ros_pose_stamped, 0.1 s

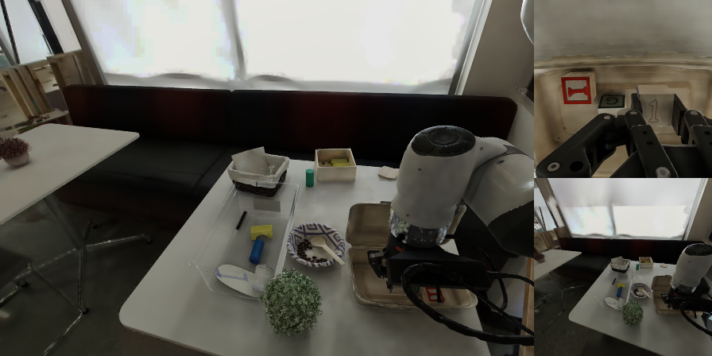R 320 41 66, 1 -9 -100, 86 52 -4, 30. Camera 274 464 589, 56 -61 -56, -77 -63 -8
pose: {position: {x: 0.3198, y: 0.0408, z: 0.0658}, orientation: {x: 0.491, y: 0.870, z: -0.036, w: 0.026}}
gripper: {position: 0.0302}

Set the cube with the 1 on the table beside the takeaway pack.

pose: {position: {x: 0.3116, y: 0.0322, z: 0.1048}, orientation: {x: 0.455, y: 0.889, z: -0.051, w: -0.003}}
gripper: {position: 0.0002}
